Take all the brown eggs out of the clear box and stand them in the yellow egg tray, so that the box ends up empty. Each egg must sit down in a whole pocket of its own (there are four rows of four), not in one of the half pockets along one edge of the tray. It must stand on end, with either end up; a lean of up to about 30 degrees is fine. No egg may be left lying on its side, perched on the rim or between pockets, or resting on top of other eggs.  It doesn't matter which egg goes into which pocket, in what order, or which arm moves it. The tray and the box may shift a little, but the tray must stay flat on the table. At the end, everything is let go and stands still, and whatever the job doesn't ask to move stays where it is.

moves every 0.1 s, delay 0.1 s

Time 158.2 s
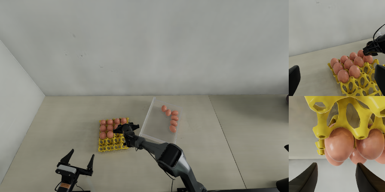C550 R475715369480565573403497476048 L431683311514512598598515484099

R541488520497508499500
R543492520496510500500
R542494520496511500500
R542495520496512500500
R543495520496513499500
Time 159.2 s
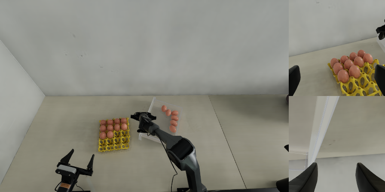C550 R507712386503573569400498506048 L431683311514512598598515484099

R542502521495513499500
R541502521495513499500
R541502521495513499500
R541503521495512499500
R540503520495512500500
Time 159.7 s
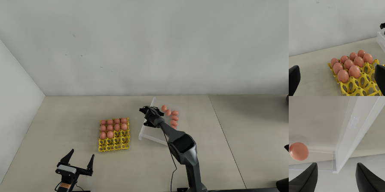C550 R523713396515577562403500524048 L431683311514512598598515484099

R537504518495511500500
R532504515496510500500
R526503513496508500500
R518502508497505500500
R514502507498505500500
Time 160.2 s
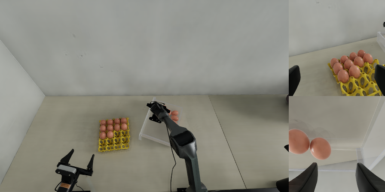C550 R535716402523580556407502535048 L431683311514512598598515484099

R512501506498505500500
R511501506498505500500
R511501505498505500500
R511501504498505500500
R509500503498504500500
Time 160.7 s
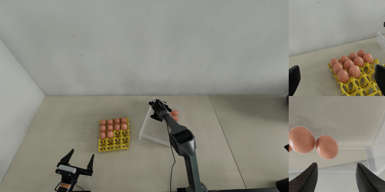C550 R539717405527581553409503541048 L431683311514512598598515484099

R508501503498504500500
R507502504498504500500
R506502503498504500500
R505501501
R504499500
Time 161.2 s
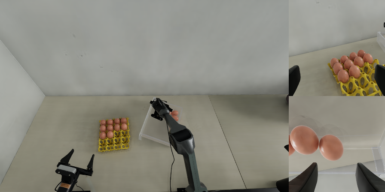C550 R541718406530581550411505545048 L431683311514512598598515484099

R502498501
R502498501
R502498501
R502498500
hold
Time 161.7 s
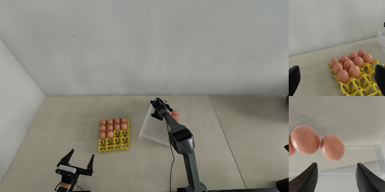C550 R542718406530582549411505546048 L431683311514512598598515484099

hold
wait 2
R502509505502501503500
R505518509504503507500
R505518507503503506500
R504521508503503506500
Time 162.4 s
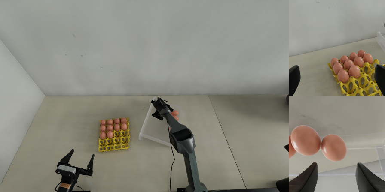C550 R544721408528582550412501548048 L431683311514512598598515484099

R502520507503502505500
R501519508503502505500
R500515506503502504500
R500513505502501503500
R499511504
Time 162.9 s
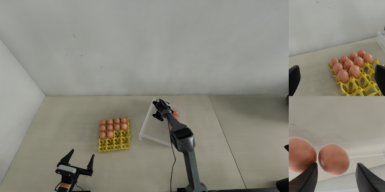C550 R545727410526582551414496551048 L431683311514512598598515484099

R500511504
R500511504
R500508504
R500507504
R500505505
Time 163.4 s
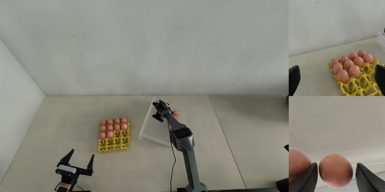C550 R545731410526583550414496551048 L431683311514512598598515484099

R499503505
R499501505
R499500504
R499500504
R499500504502500500495
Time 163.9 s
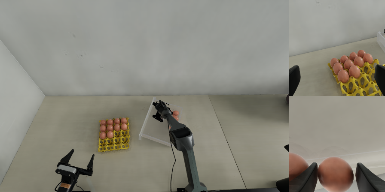C550 R545732410525583550414496551048 L431683311514512598598515484099

R499500504502500500495
R499499503501499500492
R499499502501499500492
R499499502501499500495
R499499502501500501495
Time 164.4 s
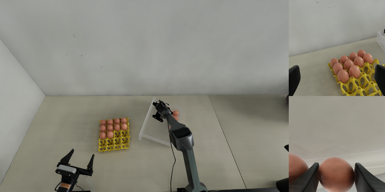C550 R545732411525582551414495551044 L431683311514512598598515484099

R500500501500500500506
hold
hold
hold
hold
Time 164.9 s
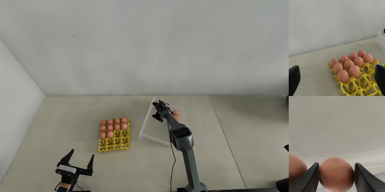C550 R545732412525582551414495551044 L431683311514512598598515484099

R501491497
R501482495
R501470493
R502461490
R494461485498502504500
R486464481496504508500
R475472476493508514500
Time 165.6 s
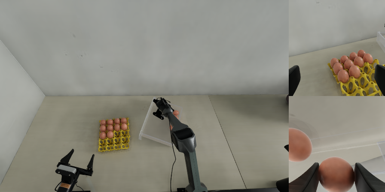C550 R545721410524582551415493552044 L431683311514512598598515484099

R467478473491509518500
R461484471489510520500
R458487470489510521500
R457489470488511521500
R457490469488511521500
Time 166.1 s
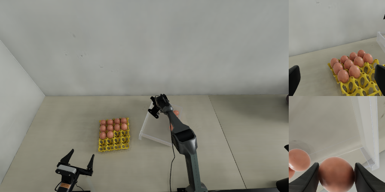C550 R532713400508592538427480566044 L431683311514512598598515484099

R457490469488511521500
R457491469487511521500
R456491470488510519500
R455492470489509517500
R455492470490507515500
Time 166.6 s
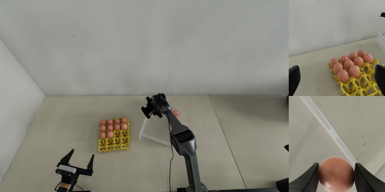C550 R519711391491596525443474578044 L431683311514512598598515484099

R455493469490507515500
R456494468489507515500
R458496468489507514500
R457497468487507516500
R457497468485508518500
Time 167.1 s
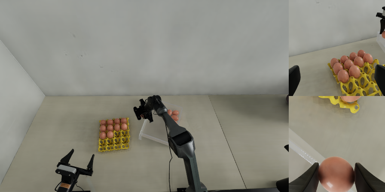C550 R503709382475596516456474586044 L431683311514512598598515484099

R456496469484509519500
R456496469484509520500
R456496470484509520500
R455496470484508520500
R455496471484508520500
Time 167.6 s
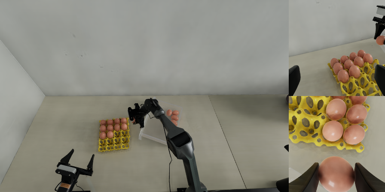C550 R487710371455589501473485595044 L431683311514512598598515484099

R456496472484508519500
R468496479488506514500
R471497481489505513500
R473499482490504512500
R474500482490504512500
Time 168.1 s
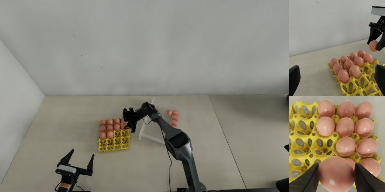C550 R474710363438578493484497599044 L431683311514512598598515484099

R480500485492503509500
R482502486492502508500
R484503487492502508500
R485503488492502508500
R487504489492502508500
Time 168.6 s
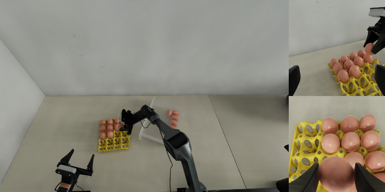C550 R468710359429569489490505599044 L431683311514512598598515484099

R488503489493501507500
R489502490494500506500
R490503490493501507500
R491505490492502508500
R493504491494501507500
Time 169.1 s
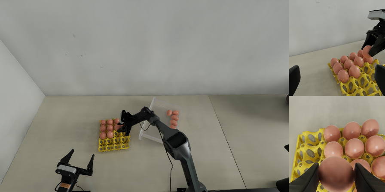C550 R464712357422562487493513599044 L431683311514512598598515484099

R495503493496500504500
R496500494498499502500
R497499494
R497499495
R497499494
R497500495
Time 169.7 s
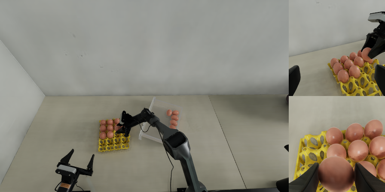C550 R464712357421559486494515599044 L431683311514512598598515484099

R498500496
R499500497
R499500497
R500500497
R500500498
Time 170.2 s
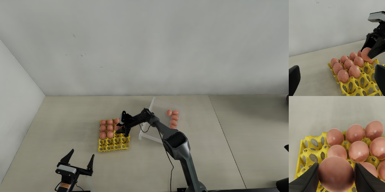C550 R463712356420559486494515599044 L431683311514512598598515484099

hold
hold
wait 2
R496510498500500498500
R492520496500500495500
R490526496500500494500
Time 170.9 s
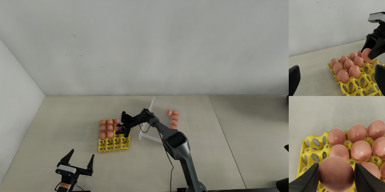C550 R463714355421559484493516598044 L431683311514512598598515484099

R491527498501500494500
R495522502501501496500
R498517505502501498500
R499511507502502499500
R500508507503502499500
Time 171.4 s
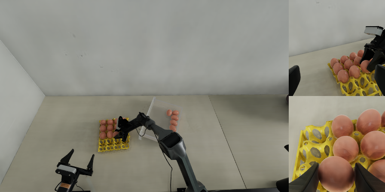C550 R460723352425563482492518598044 L431683311514512598598515484099

R500506506
R500505505
R501504504501501500514
R501503504501501500506
R501502504
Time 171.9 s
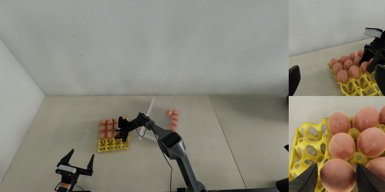C550 R460725353425563483492517598050 L431683311514512598598515484099

R501502503
R501502502
R501502502
R501502502
R502494504
R503486506
R505475507
R507465508
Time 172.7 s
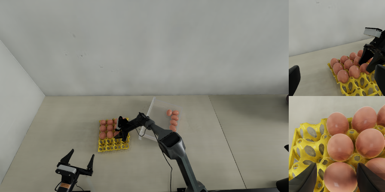C550 R460723354425564484493517598050 L431683311514512598598515484099

R519465512503498495500
R529470515505496491500
R539480517508494485500
R544488518510493482500
R546492518511495482500
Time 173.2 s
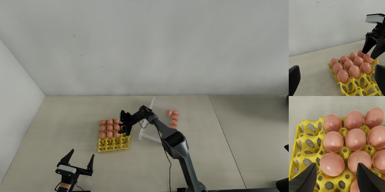C550 R470714360434574484488511599050 L431683311514512598598515484099

R546493519512496484500
R543493518512498486500
R543493519513498487500
R544494519514497487500
R542496518513497488500
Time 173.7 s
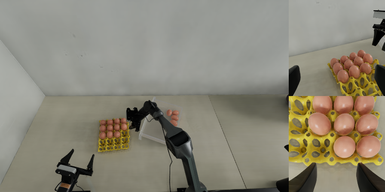C550 R485713366449586492484499599050 L431683311514512598598515484099

R543498519513497487500
R544498520513497487500
R541497519513497488500
R542497520513496487500
R543497521512496486500
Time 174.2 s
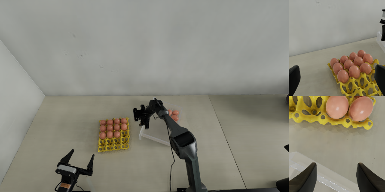C550 R502714373465594504476487596050 L431683311514512598598515484099

R541497520511496486500
R543497521511496486500
R544496522511495485500
R542496521510495486500
R543497520509495485500
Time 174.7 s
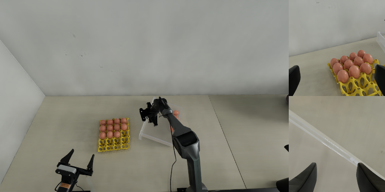C550 R516715379481597512467482593050 L431683311514512598598515484099

R543497522508495484500
R542496522507495484500
R543498522506494482500
R546501520504494480500
R537501515503495483500
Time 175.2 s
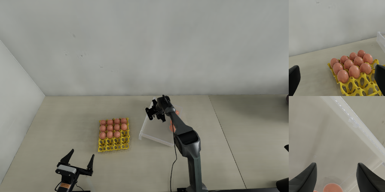C550 R531715388499598521456481588050 L431683311514512598598515484099

R536501513503496483500
R533500513503496483500
R531499513503496484500
R528499512504496485500
R524499510504497486500
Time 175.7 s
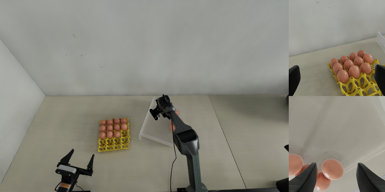C550 R542717393518595525446489583050 L431683311514512598598515484099

R521499509505497487500
R517501507504497489500
R512501507504498492500
R510500507505497492500
R509500507507497490500
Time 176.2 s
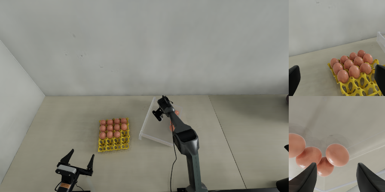C550 R550718395531591529441494581050 L431683311514512598598515484099

R509501507508496489500
R508498508508496489500
R505494507507497493500
R503491506505498497500
R501491505504499499500
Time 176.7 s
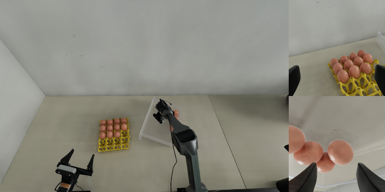C550 R553721396540585535437498577050 L431683311514512598598515484099

R500491504503499499500
R500492504503500499500
R500492504503500500500
R500493503
R500494502
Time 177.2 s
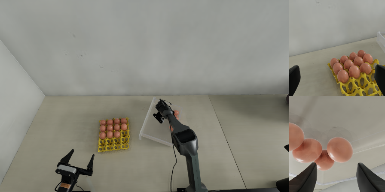C550 R553719396541584537437497577050 L431683311514512598598515484099

R500497501
hold
hold
hold
R501506502499495498500
R502511505497491497500
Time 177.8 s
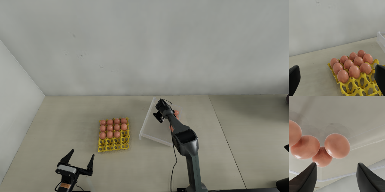C550 R553718397540583538436495577050 L431683311514512598598515484099

R503515507496487496500
R504518507495485495500
R507523507494485494500
R508525507494487495500
R508523506495488495500
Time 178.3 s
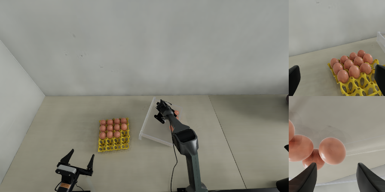C550 R552723400537583542424501565050 L431683311514512598598515484099

R506518504496492496500
R505516503497495498500
R505514502498498499500
R506514503
R506514502
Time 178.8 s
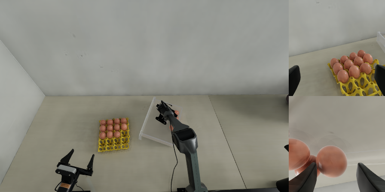C550 R553728402535583543419505558050 L431683311514512598598515484099

R505512502
R505511501
R505510501
R504508501
R504507501
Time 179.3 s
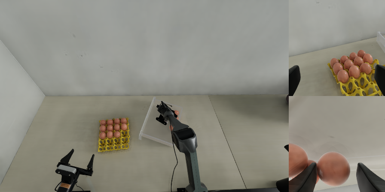C550 R554731402535583543418505557050 L431683311514512598598515484099

R504506500
R504505500
R504505501499500499495
R504505501499500499495
R503504500499501500492
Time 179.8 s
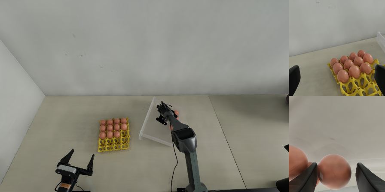C550 R554732402536583542418506557047 L431683311514512598598515484099

R502502500500501500492
R501499501500500500492
R500499501500500500492
R500499500500500500495
R500499500500500500495
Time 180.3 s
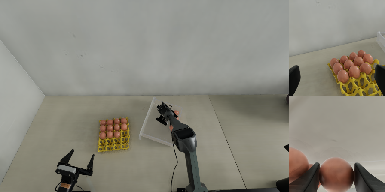C550 R555733402536583542418506557042 L431683311514512598598515484099

R500500499500500500506
hold
R500491500
R500482500
R499469500
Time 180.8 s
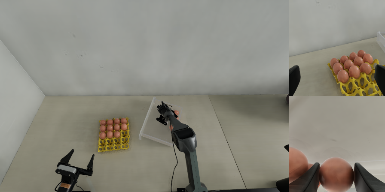C550 R555732403536583542418506557042 L431683311514512598598515484099

R499459500
R492457495498504503500
R484460489495507506500
R473470482494508511500
R465477478494508515500
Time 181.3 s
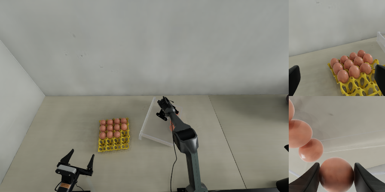C550 R553717402535586537422504563042 L431683311514512598598515484099

R458483477499506519500
R457486477504506521500
R456488478505507523500
R455490480504508524500
R455491480502508525500
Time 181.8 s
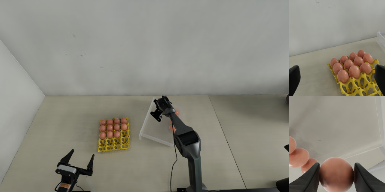C550 R540712393517592535429487569042 L431683311514512598598515484099

R456492480500508525500
R458493481499508525500
R460493482498508525500
R461493482497508525500
R462493483496509524500
